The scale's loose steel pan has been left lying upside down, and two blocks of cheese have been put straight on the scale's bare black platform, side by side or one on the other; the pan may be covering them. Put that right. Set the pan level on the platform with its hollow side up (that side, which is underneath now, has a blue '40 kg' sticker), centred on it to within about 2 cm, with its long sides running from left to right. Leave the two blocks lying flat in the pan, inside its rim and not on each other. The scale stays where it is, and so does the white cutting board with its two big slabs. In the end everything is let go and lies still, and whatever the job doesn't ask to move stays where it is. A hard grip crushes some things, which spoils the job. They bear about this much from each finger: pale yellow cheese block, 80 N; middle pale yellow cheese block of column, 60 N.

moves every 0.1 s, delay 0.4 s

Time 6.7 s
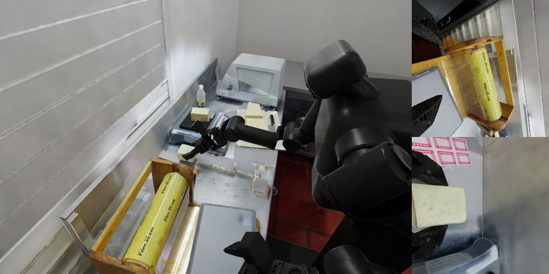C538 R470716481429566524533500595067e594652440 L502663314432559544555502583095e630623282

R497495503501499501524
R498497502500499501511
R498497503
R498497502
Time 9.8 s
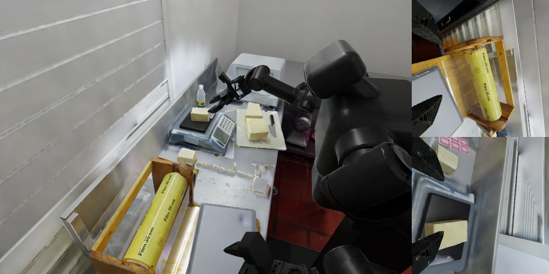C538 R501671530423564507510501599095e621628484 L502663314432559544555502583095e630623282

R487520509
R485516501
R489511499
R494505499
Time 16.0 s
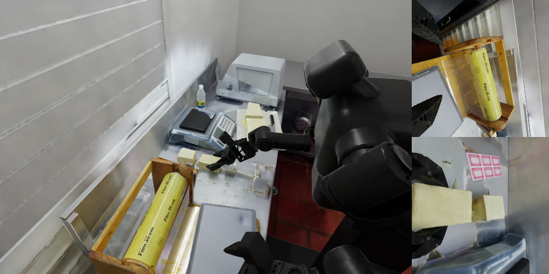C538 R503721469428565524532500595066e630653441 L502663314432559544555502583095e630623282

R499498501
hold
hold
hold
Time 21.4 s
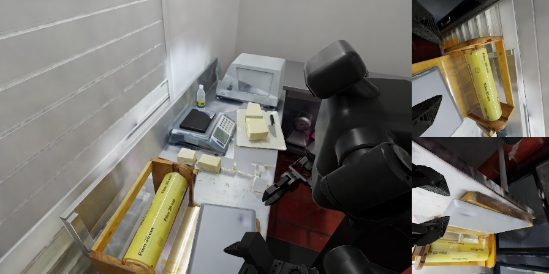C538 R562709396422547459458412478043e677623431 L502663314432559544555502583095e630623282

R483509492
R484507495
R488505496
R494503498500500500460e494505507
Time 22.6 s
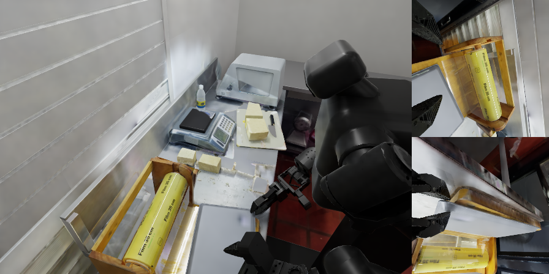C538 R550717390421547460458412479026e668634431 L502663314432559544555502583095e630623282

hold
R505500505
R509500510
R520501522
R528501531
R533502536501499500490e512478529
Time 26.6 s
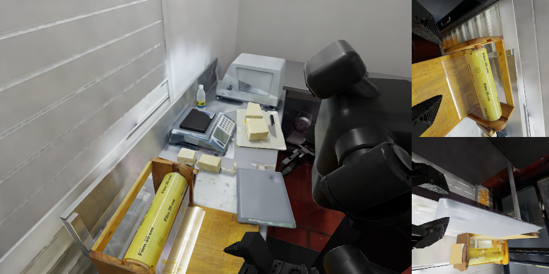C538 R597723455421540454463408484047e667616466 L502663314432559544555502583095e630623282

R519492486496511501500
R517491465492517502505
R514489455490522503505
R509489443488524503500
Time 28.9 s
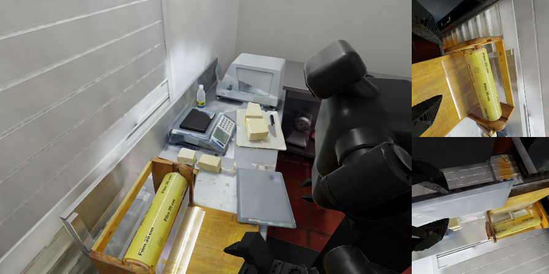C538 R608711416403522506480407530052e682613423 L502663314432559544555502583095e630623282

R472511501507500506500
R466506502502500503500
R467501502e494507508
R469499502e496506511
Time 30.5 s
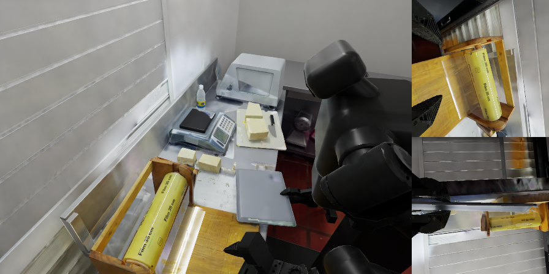C538 R588720418400502509499400508016e668633423 L502663314432559544555502583095e630623282

hold
R501494500
R501487500
R501469500
R501454501
R502441510502501507490e525465517
R504437519504503510488e520467519
R502439528506504512489
R500439534506504514490
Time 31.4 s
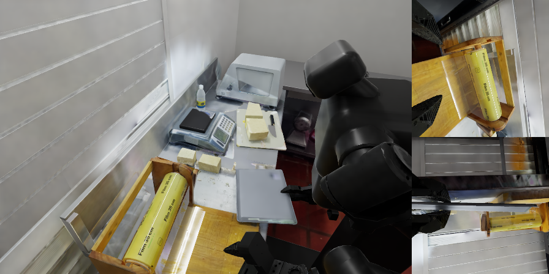C538 R588713418401505509496400508015e673627424 L502663314432559544555502583095e630623282

R487448543505504513490
R476456545503503511490
R464466547502502510490
R458473546500501508490
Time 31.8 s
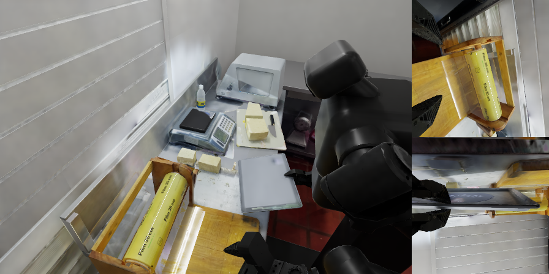C538 R589691427401494514507400502011e681616430 L502663314432559544555502583095e630623282

R453476546500501508490
R452475545500501509490
R449477543500502508490
R447477541500502508490
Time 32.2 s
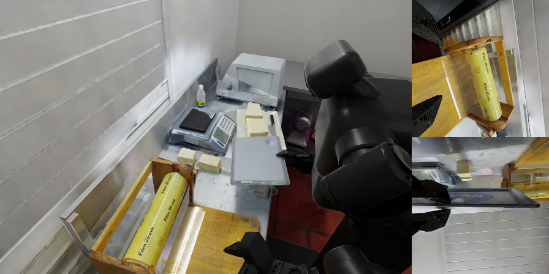C538 R580680446403485518515401500011e681613438 L502663314432559544555502583095e630623282

R443476535498502509490
R440477531498502508490
R436478524498503508490
R435478520497503508490
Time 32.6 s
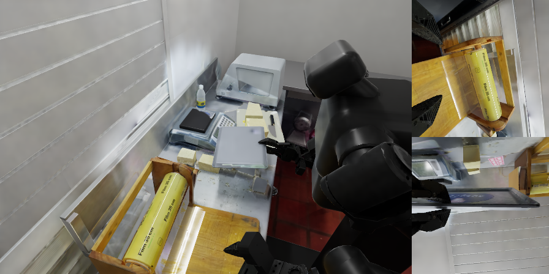C538 R559676465404481522520402502011e674621446 L502663314432559544555502583095e630623282

R433479514496504508490
R432479511496504508490e455539491
R432479508496504508490
R433478509496505508490
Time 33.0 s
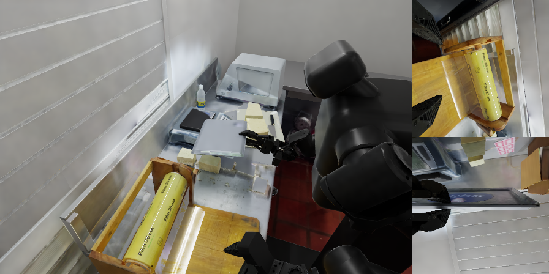C538 R535673476406479528523403506011e663633449 L502663314432559544555502583095e630623282

R442479511494504508490
R450479511491503509490
R470480514487503509490
R486480514484502510490
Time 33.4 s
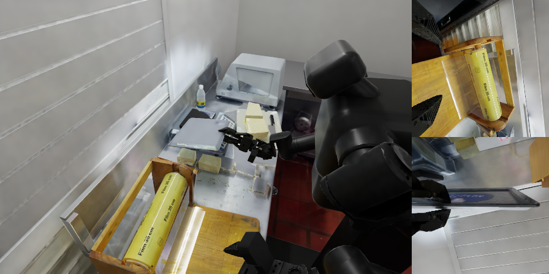C538 R513672480408479534526404511011e648644446 L502663314432559544555502583095e630623282

R499475522478503512490
R504469529473504513490
R508459535471504515490e507497503
R511458539470504515490e508496505
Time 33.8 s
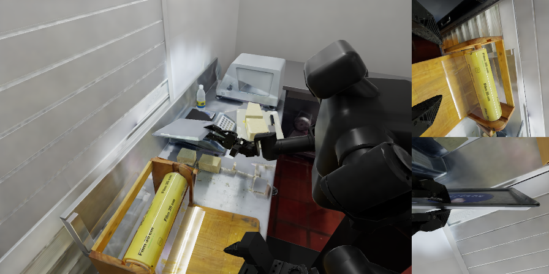C538 R497671484411481542532409526011e635651444 L502663314432559544555502583095e630623282

R513462543471504513490
R516465546471504513490
R518472549470505514490
R519477552470506514490e498499507
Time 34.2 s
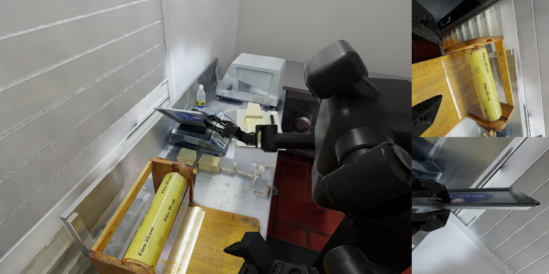C538 R499662496416488552546434559011e636651443 L502663314432559544555502583095e630623282

R519484554470506513490e495498513
R518488554471504512490
R519496554470505513490
R520501554470506513490
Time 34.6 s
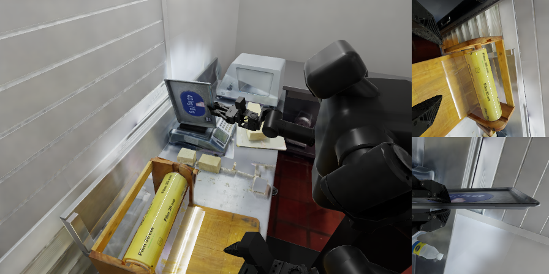C538 R504654514419502558556476579011e636651442 L502663314432559544555502583095e630623282

R519508552470506512490e484498519
R519513551470506512490e484495525
R517518546472506511490
R516522543472506511490
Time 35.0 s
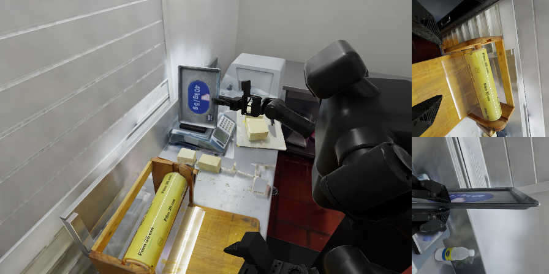C538 R511656533419518556559523577011e633651446 L502663314432559544555502583095e630623282

R511522529473505511490
R507519519475504510490
R499519499474504512490
R494518485474504514490
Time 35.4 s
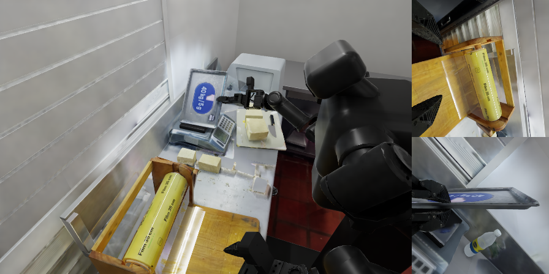C538 R518669550418531548555567550011e625650454 L502663314432559544555502583095e630623282

R485521478476502513490
R481523479479502511490
R481515485485502509490e490501498
R482512488488501508490e494499501
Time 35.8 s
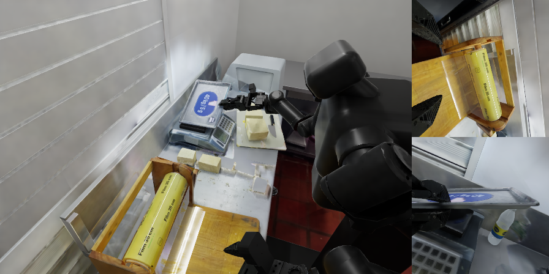C538 R520678551415536540546586522011e619649458 L502663314432559544555502583095e630623282

R488508493493500504490
R491503497496501503490
R493494501498501503490
R495494501
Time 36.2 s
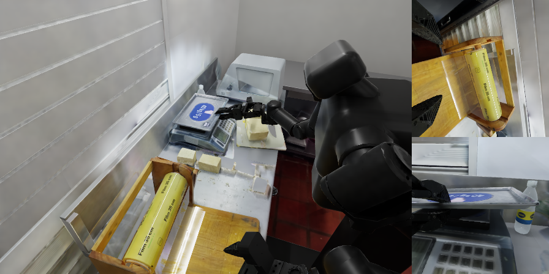C538 R514688542411533532534594496011e614650455 L502663314432559544555502583095e630623282

R497494502
R497493503
R497493503
R497493503
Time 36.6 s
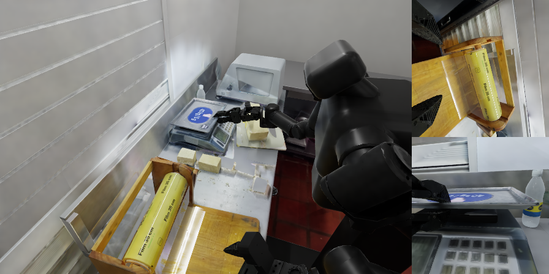C538 R511692540410533530531594490011e613650455 L502663314432559544555502583095e630623282

R498494503
R499496502
R500497501
R500499501
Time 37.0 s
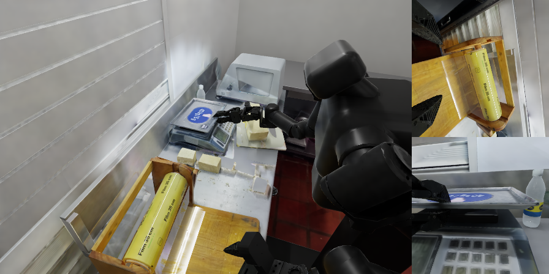C538 R511691540410532530531595489011e612650455 L502663314432559544555502583095e630623282

hold
hold
hold
hold
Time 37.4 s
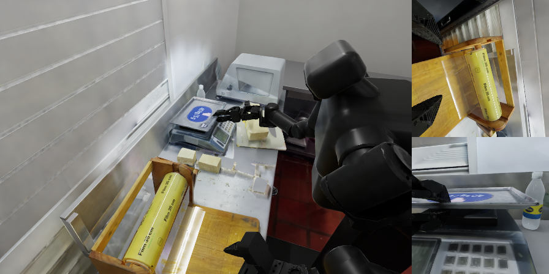C538 R511690540410532530530595490011e612650456 L502663314432559544555502583095e630623282

R498505501500498500490
R496510501500496500490
R496514501499495500490
R496515501499496500490
R498513501
R499510500
R499506500500500500514
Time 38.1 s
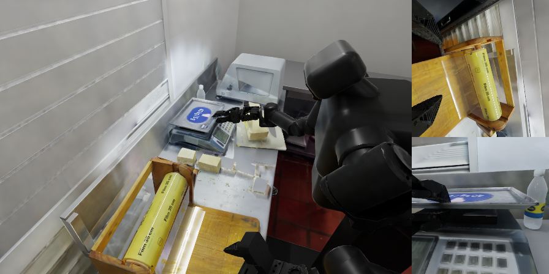C538 R510693541409531526530595490011e612648460 L502663314432559544555502583095e630623282

R500503499500500500513
R500502499500499499510
R501505498
R501505498
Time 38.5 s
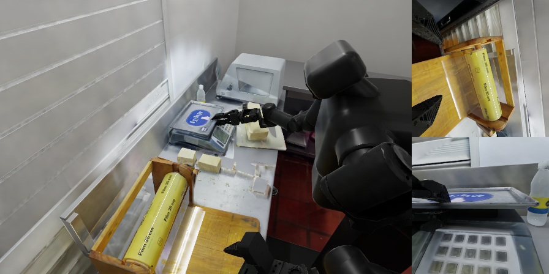C538 R509697541408531525530595491012e611646464 L502663314432559544555502583095e630623282

R501505498
R501505498
R501504498
R501502499
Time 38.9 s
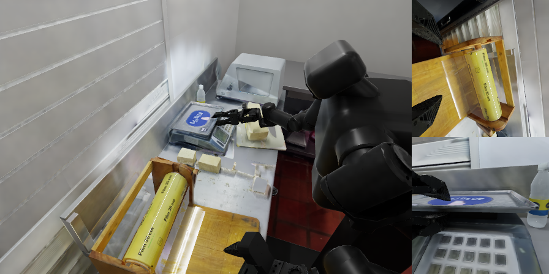C538 R509696542408530525529595491023e610646464 L502663314432559544555502583095e630623282

hold
hold
R506499498
R512497496
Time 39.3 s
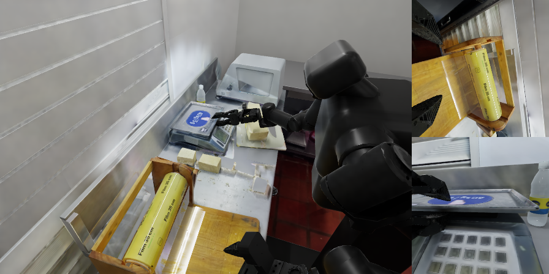C538 R509697541408531524530595491023e611646464 L502663314432559544555502583095e630623282

R526492494500501501512
R536489491500501501512
R536492489502500499509
R530495487503499497500
R519497478508495495500
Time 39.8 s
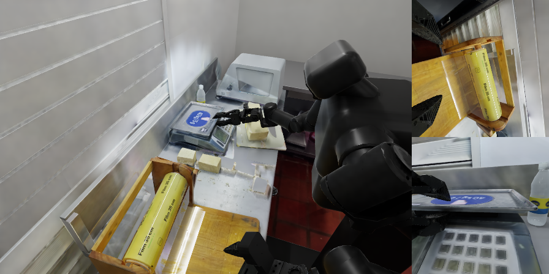C538 R512696540408531524530595491024e613647462 L502663314432559544555502583095e630623282

R511498472514491493500
R508498461519487490500
R508497454522485488500e540496484
R508496450523484488500e543492485
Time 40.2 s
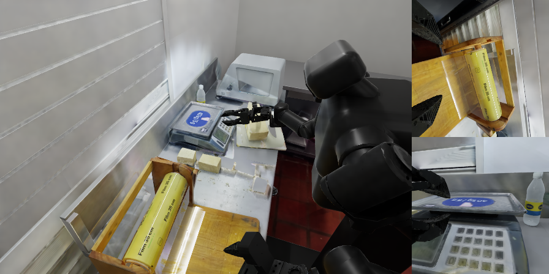C538 R523691535408531523531595496034e623650455 L502663314432559544555502583095e630623282

R510498448524483487500
R508500449524484487500
R505501448524485487500
R501506444524485487540
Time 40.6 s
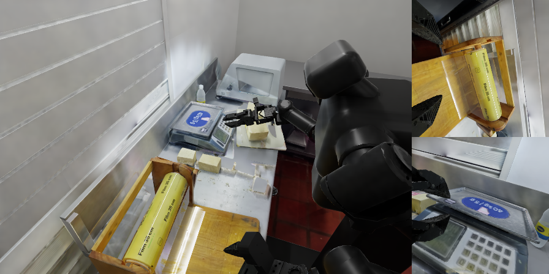C538 R526688520409538517541586529034e635649449 L502663314432559544555502583095e630623282

R499510442524486487540e529485494
R495515439523487487540e523487497
R494520437523487486533
R491518441521489488522
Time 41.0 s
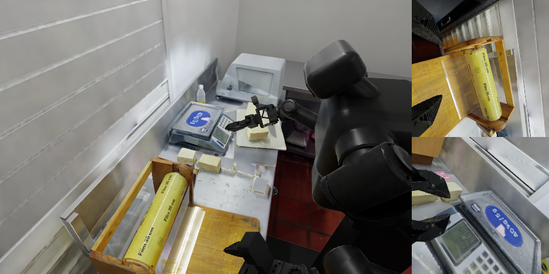C538 R528688498415551513544556570043e650645443 L502663314432559544555502583095e630623282

R490516447518490490512
R487517459514492492505
R484517470511494494500
R481518487506497497500
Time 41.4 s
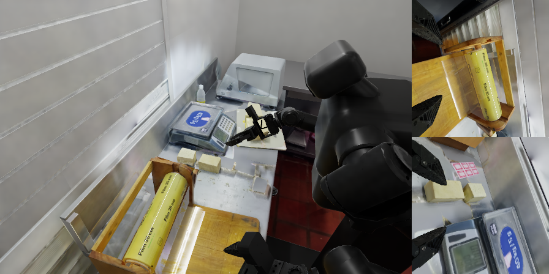C538 R527695478423560519540523589086e655642442 L502663314432559544555502583095e630623282

R479519498
R483514505
R488508503
R493503502
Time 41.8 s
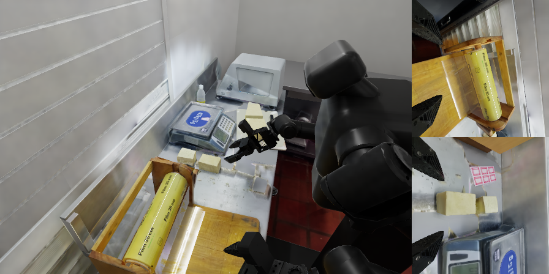C538 R522702464428565524533501595095e651644443 L502663314432559544555502583095e630623282

R497500501
hold
hold
hold
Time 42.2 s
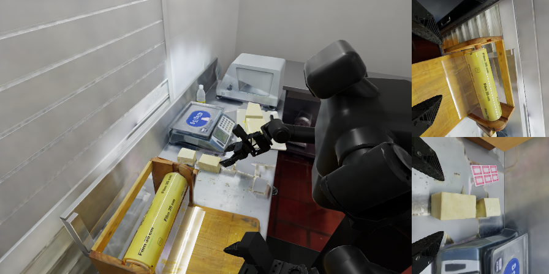C538 R517708464428565524532500595095e646647444 L502663314432559544555502583095e630623282

R494504502501499500500
R489508504
R482515506
R476520508
R475522508
R475520508
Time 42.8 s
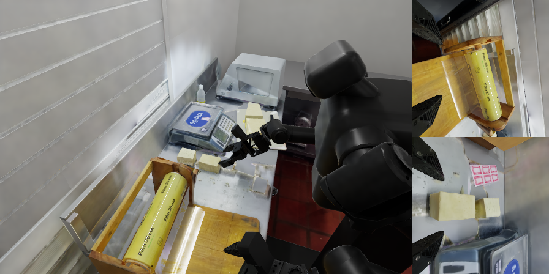C538 R515709465428565524531500595095e643648444 L502663314432559544555502583095e630623282

R481514506
R487509503e487501507
R493504502500499501460e494499507
R498501502500499500460
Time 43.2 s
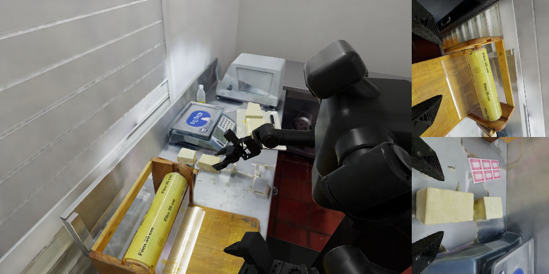C538 R506719468428565524531499595095e635651445 L502663314432559544555502583095e630623282

R500500502500500500462
R500499502500500500477
R500499501500500500488
R500500500500500500488
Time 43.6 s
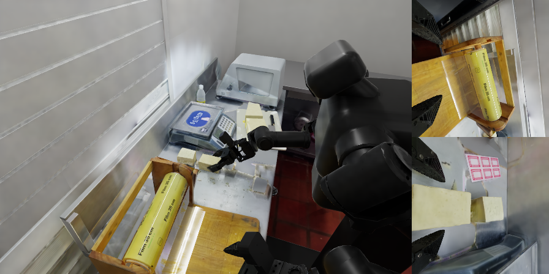C538 R502721468427564523530500595084e630652447 L502663314432559544555502583095e630623282

R500500500500500500489
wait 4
R500493501
R500486502
R498466505
R497450509
R494437517
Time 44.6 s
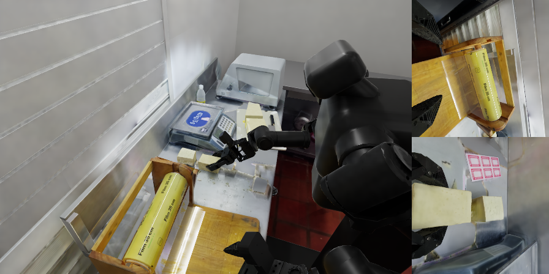C538 R503721468428565523530500595064e630651447 L502663314432559544555502583095e630623282

R494434523
R491435537502502503490
R489440547502503503490
R489454560502503502490
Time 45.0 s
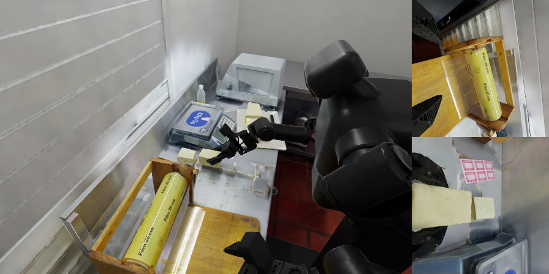C538 R504706470429567522530501595064e630650451 L502663314432559544555502583095e630623282

R487464567502503503490
R490479572502503502490e482487528
R490488571502503501490e483485527
R491492571502504501490
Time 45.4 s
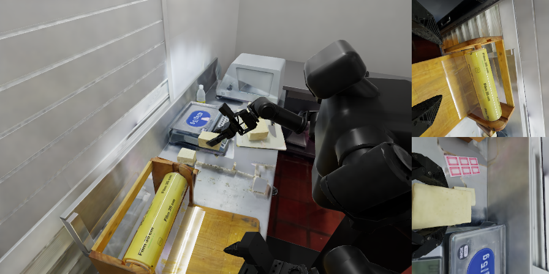C538 R502688483429566522531501595064e626648457 L502663314432559544555502583095e630623282

R490491572502503501490
R491493571502503501490
R490492571502503501490
R490492570501503501490
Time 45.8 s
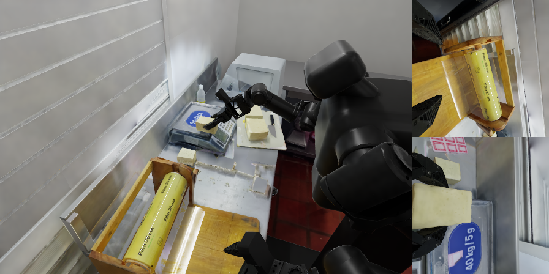C538 R498683509429566525534501594064e619643468 L502663314432559544555502583095e630623282

R490491571501503501490
R490491564502503501490
R491491557502503501490e463477511
R492497540
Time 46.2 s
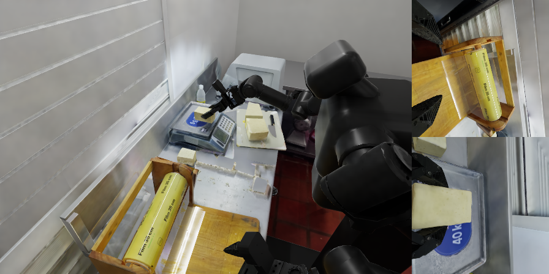C538 R495683536430566527537501593064e611634479 L502663314432559544555502583095e630623282

R491503525
R493513510
R496519504
R496516500
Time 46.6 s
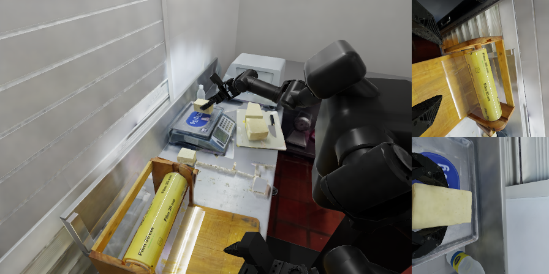C538 R493683561431565531540499592064e598625485 L502663314432559544555502583095e630623282

R497512500
R496502501501500501532
R497499500500501501532
R498499499500500500526
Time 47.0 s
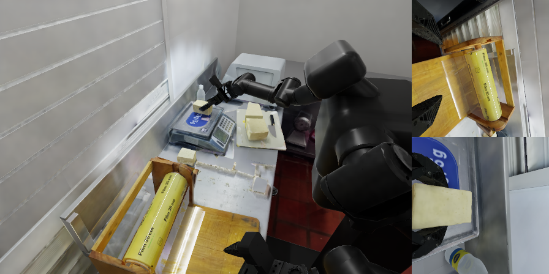C538 R492690564431565531540500592064e592623484 L502663314432559544555502583095e630623282

R500501500500500500512
hold
hold
hold
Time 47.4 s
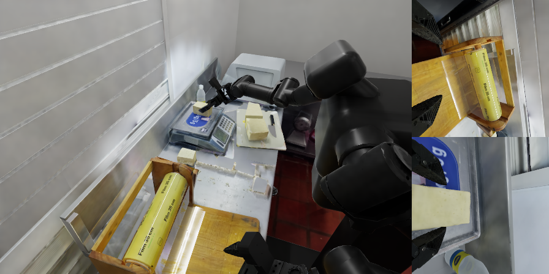C538 R491691564430564531541500591088e591623484 L502663314432559544555502583095e630623282

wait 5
R503493498
R505487497
R513471497
R519460495
R518459490
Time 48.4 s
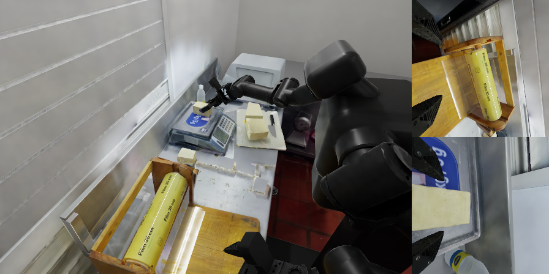C538 R491691563430564531541500591095e593623484 L502663314432559544555502583095e630623282

R515466483
R508482465501497499500
R503493452501496500500
R499502439499496500500
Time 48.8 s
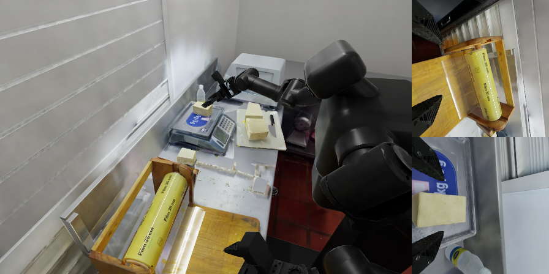C538 R496677560430564531541500591095e603625485 L502663314432559544555502583095e630623282

R498505433499496499500e510530473
R496504431500495500500e506530470
R495504430499496501500
R496509431499496500500
